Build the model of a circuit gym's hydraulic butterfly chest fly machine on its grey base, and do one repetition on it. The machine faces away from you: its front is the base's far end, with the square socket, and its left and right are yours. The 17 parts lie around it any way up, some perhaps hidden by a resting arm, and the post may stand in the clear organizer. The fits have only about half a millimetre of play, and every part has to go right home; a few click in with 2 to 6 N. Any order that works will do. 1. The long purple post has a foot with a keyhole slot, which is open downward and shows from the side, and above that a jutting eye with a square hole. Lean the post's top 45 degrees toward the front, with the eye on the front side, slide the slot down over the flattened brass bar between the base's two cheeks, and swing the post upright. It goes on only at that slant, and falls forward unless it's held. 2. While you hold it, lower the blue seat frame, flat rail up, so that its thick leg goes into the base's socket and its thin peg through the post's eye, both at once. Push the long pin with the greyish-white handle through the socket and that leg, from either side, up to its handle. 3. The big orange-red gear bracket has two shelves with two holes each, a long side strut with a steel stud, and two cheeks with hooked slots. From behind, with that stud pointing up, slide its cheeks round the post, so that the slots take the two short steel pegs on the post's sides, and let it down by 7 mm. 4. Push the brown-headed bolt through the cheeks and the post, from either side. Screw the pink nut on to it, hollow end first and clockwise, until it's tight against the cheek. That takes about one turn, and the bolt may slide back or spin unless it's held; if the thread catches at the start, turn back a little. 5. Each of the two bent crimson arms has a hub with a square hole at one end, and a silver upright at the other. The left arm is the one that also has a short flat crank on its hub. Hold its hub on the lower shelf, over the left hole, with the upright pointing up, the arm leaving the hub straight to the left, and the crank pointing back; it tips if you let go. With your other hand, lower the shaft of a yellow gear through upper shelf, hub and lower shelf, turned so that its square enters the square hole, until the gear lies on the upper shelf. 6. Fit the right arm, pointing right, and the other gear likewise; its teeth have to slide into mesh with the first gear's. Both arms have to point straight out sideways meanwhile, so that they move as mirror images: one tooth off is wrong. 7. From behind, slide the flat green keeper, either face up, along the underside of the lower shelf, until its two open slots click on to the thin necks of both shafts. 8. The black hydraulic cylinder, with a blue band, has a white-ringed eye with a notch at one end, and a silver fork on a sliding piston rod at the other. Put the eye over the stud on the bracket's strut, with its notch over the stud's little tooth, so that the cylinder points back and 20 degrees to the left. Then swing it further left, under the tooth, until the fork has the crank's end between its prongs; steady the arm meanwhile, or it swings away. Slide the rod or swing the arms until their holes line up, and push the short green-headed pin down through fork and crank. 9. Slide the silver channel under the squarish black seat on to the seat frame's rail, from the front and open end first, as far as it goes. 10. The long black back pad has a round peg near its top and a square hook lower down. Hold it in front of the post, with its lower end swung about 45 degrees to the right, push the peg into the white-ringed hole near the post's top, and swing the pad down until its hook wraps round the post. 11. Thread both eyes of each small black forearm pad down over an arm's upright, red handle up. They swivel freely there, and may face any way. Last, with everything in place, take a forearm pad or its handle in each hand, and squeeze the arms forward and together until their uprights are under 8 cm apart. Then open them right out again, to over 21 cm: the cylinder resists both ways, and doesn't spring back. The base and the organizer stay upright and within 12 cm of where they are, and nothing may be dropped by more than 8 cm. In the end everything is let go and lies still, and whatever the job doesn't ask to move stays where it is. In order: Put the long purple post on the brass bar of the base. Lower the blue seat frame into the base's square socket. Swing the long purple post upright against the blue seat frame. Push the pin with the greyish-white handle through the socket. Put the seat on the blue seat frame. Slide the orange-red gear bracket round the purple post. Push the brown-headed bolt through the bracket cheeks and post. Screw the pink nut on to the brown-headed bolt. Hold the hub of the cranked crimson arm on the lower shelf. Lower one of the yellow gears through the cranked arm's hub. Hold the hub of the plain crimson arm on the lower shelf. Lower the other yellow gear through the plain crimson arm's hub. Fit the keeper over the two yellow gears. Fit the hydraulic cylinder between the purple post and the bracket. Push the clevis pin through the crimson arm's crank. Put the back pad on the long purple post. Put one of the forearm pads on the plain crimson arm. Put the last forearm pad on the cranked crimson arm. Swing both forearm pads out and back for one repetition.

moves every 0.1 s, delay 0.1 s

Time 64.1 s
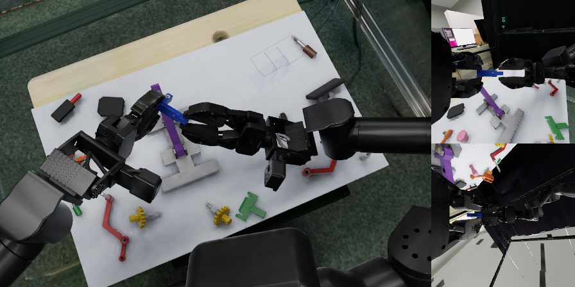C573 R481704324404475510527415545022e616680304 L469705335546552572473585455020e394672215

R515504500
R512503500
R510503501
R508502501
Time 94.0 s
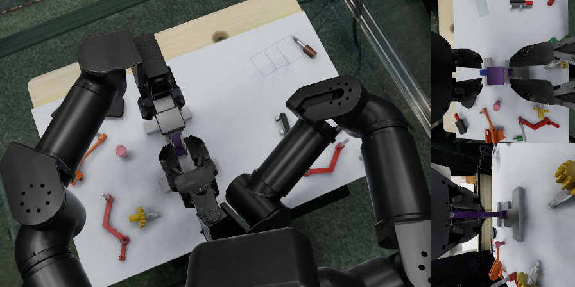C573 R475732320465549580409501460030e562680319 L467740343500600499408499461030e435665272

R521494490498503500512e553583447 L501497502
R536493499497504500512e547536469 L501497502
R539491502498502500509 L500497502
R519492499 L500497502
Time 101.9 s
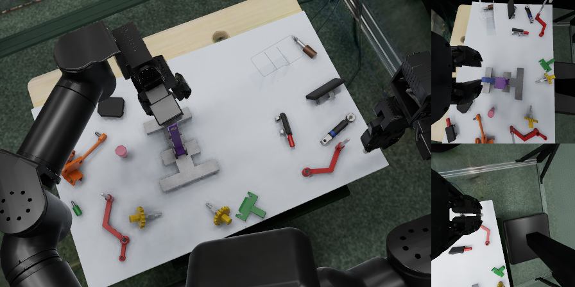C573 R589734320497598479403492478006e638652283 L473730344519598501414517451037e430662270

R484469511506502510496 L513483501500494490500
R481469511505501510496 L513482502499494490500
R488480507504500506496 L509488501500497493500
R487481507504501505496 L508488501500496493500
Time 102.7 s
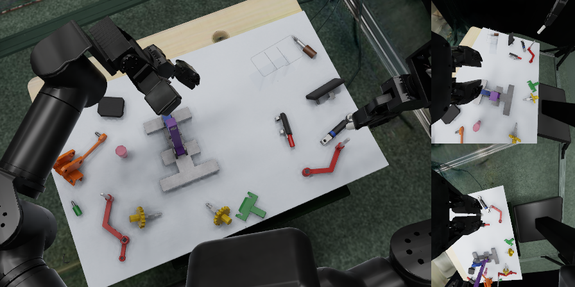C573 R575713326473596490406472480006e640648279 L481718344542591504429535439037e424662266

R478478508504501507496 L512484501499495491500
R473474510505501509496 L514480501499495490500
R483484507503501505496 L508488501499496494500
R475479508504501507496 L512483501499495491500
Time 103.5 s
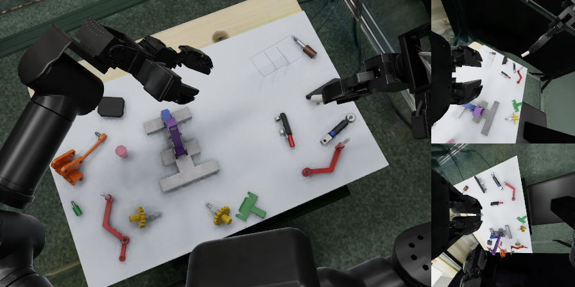C573 R551694334450587504415452480006e639648281 L493702345565575510454549426037e419663262

R465482510506501510496 L515476501497495490500
R468485509505501509496 L514478502497494491500
R479490505503501506496 L509485501498496494500e499506499
R478493505504501506496 L509486500498497494500e501507499
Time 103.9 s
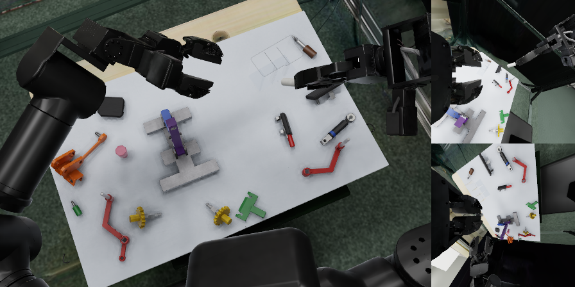C573 R537687338439578511422442478006e638650284 L498693346574566512468551420037e418663261

R471494509506501509496 L512483501497496493500
R470495506505501509496 L513481501498497493500
R479497504503501506496 L509486501499498495500
R483501503503500505496 L505492500499498497500
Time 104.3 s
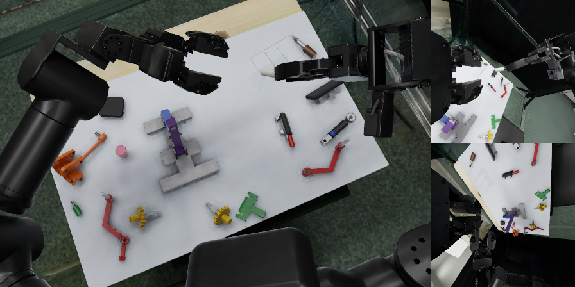C573 R527685341430570518428435476006e638650284 L502687346579560514476550417037e418665261

R485503504503501505496 L503495500
R487505502502501505496 L502496501
R489504501502500504496 L502497501500500499500
R492504501501500503496 L502496501
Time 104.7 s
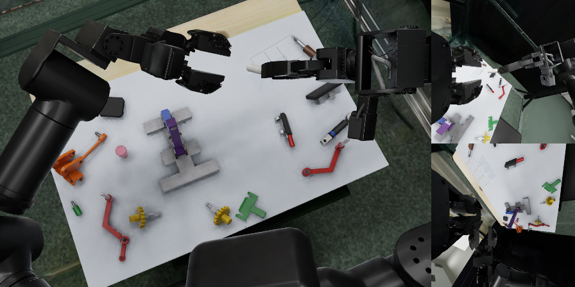C573 R521686343426563521433430474006e637651285 L503686346580559514478549416037e417664260

R493502501501500502496 L501497501
R494502501501500502496 L501497501500499499500
R494502501 L501497501
R494503501501500502496 L501497500
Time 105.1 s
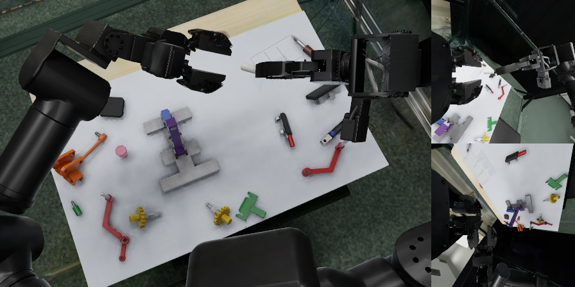C573 R518687343424561522435429473006e637651285 L504685346580558514479549416037e418664261

R494501501501501502496 L500498501
R496501500501501501496 L500498501
R498501500 L500498501
L500498501
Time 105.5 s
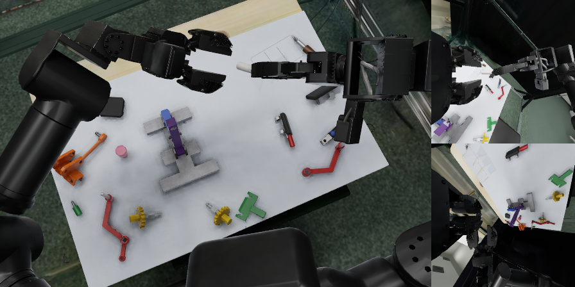C573 R516687344423559524437428473006e637651285 L504685346580558514479549416037e417664260

L500498501
L500498501
hold
hold
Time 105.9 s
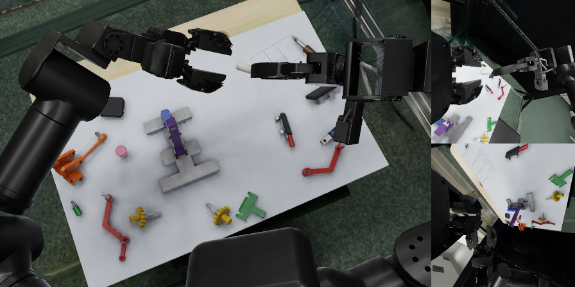C573 R516687344423559524437428473006e637651285 L504685346580558514479550416037e418665260

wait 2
L508505501501500498491
L514509502503500498491
L515512500502500499493
L513510499501500499500
L508508499
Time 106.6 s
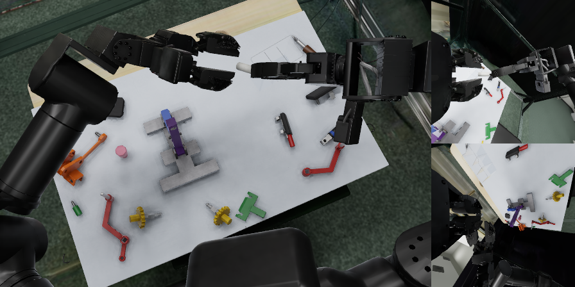C573 R516687344423559524437428473006e637651285 L508687348582555517482553417030e418667261

L506507499
L506506500
L507506500
L506507500
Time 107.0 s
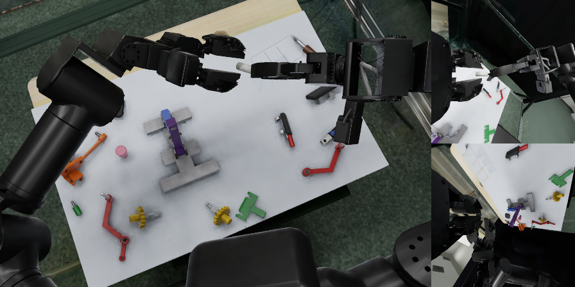C573 R516687344423559524437428473006e637651285 L511688348582555517482554418029e419668261

L506507500
L506507501
L504505500
L501504500500500500470
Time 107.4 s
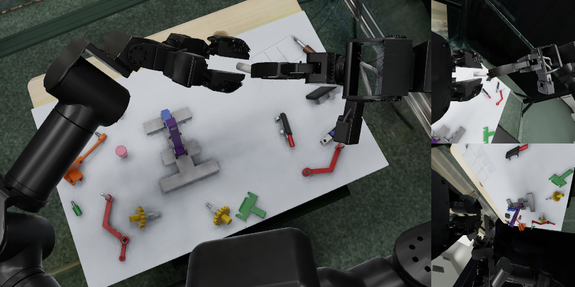C573 R516687344423559524437428473006e637651285 L513690348582555517482553417029e420669262

L500503500500500500470
L500503499500500501480
L500502500500500501485
L500502500500500500485
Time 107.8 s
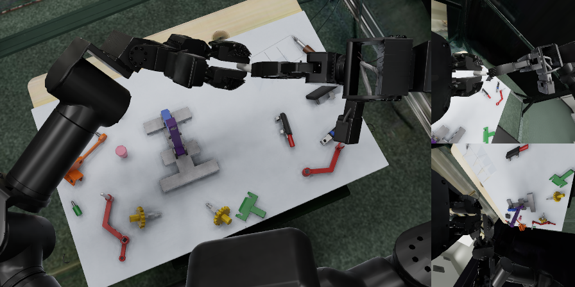C573 R516687344423559524437428473006e637651285 L513690348582555517482554418015e420669262

L500502500500500500485
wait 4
R499499499500499501514
R499499500500499501511
R500500500500500500508
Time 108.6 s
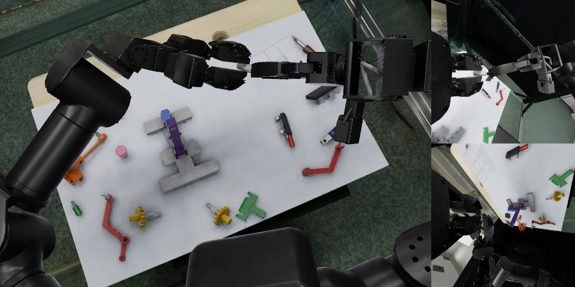C573 R516687344422558524437427472010e637651285 L513691348582554517482554418015e420669262

R501500502
R502500503
R502500503
R502500503
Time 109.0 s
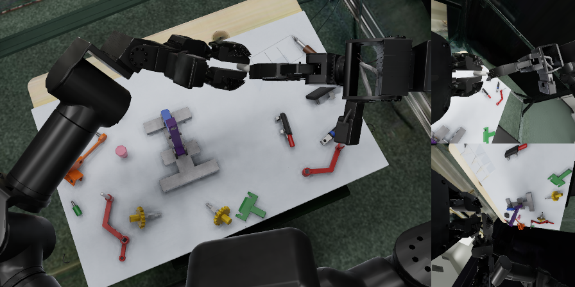C573 R516687343422558523437427472015e637651285 L513691348582555517482554418015e420669262

R508495501
R515490499
R518487499
R518487499
R519486500
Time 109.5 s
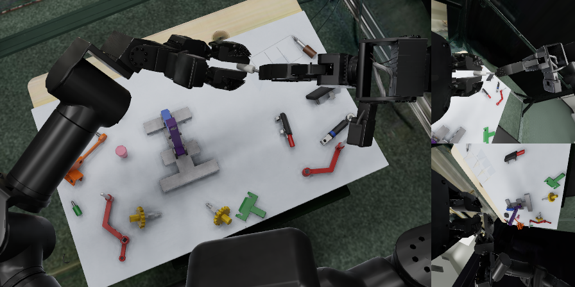C573 R521684341422558522437427473015e639649281 L513691348582555517482554418015e420669262

R519486500
R513491503
R506496504
R503499504
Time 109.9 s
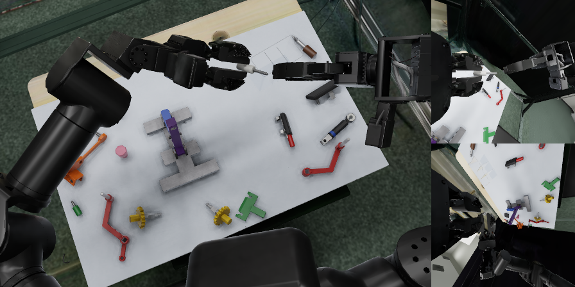C573 R526680340422558523437427472015e641646276 L513691348582555517482554418015e420669262

R503499504
R503500504
R503500504
R503500504
R502500504
R502500504
R502500504
R502500504
R502500504
R502500503
R502500502
R501500502
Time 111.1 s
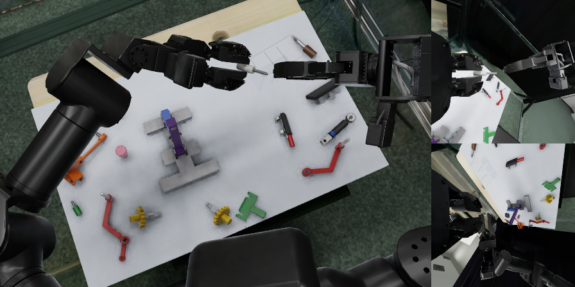C573 R526680340422558523437427472015e641646276 L513691348582555517482554418015e420669262

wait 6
R508495497502501493500 L488495503495495504490
R515491494505503487500 L475491507491490507490
R510490489508503486500 L470496507490489508490
R507495487509502485500 L469507505490489509490
R500502485510501487500 L469516502490489509490
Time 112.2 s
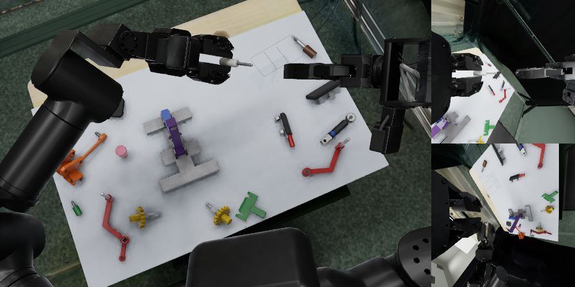C573 R532678339436569532423443471015e642645274 L503690350574564520489541409015e418663261

R494506485511502489500 L469518500490489508490
R495507486507501493500 L479514499493492506490
R489511486507500495500 L480515497495493506490
R486516488510502494500 L476519496493492507490
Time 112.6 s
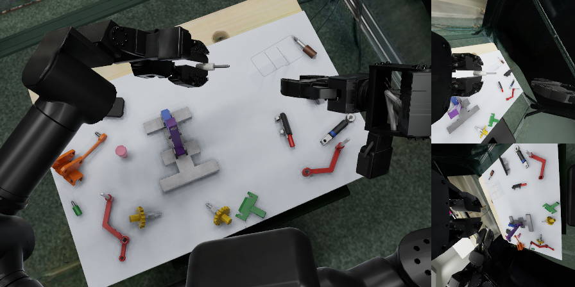C573 R531680335447572544415458467015e642644274 L492697350564574521499528404015e416659260

R483519482509500495500 L474520497493492506490
R481522483508500498500 L476521495494493506490e496504496
R479526485508502500500 L474524494494492506490
R486520486503500500500e494511517 L486516496496495503490e497503497
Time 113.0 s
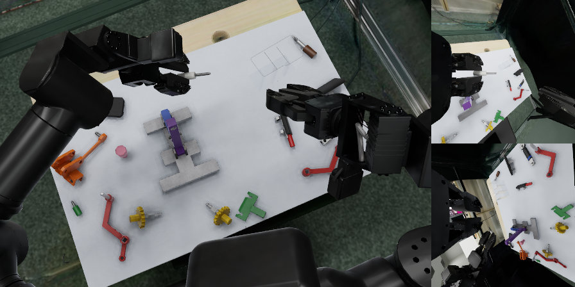C573 R525686332452566558412467465015e640646278 L481705349554581521508519402015e414659258

R494511488e498506507 L496506499e499500499
R490511495504501500500 L489511497497497503490
R490511495504501500500 L489511497497497503490
R484522485501500502500 L484517495496496504490
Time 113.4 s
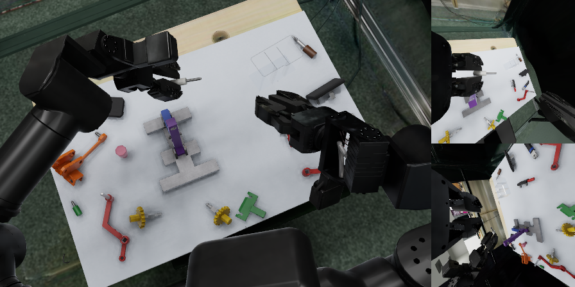C573 R520691329453563562412469464015e637652285 L477709347551584520512515402015e413659257

R481522494506504504500 L479523493495494505490
R475533485503503504500 L474528491494492506490
R485525488 L484518494497495504490
R486525492499502503500 L486518493497496504490
